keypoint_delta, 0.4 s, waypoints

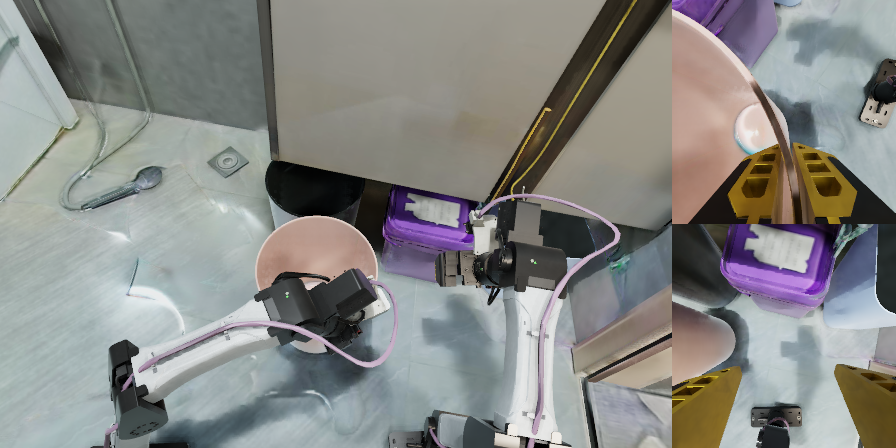R 302 700 396, -1 89 46, 100 -1 5, 94. L 66 767 312, 38 87 32, 46 13 -88, 8. Camera 1010, 5 82 58, 100 -6 0

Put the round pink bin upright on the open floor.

L457453480495494524501494509
